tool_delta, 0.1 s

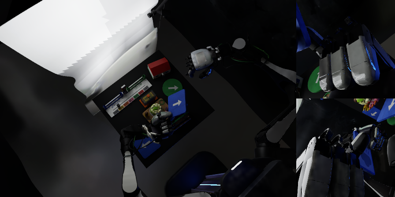R 230 1164 452, -13 68 -72, 99 15 -4, 25, tips 40 97 67, 43 46 72, 23 74 5, 38 72 -9, 49 71 -26. L 107 1178 267, 40 -38 83, 77 63 -8, 6, tips 34 -88 71, 34 -55 72, 17 -76 7, 31 -76 -4, 42 -79 -24. Camera 1392, 0 96 28, 100 0 0

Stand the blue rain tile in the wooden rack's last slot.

R526515498497505505505t500499500 L500499500497503508494t500500500m500500500l500500500
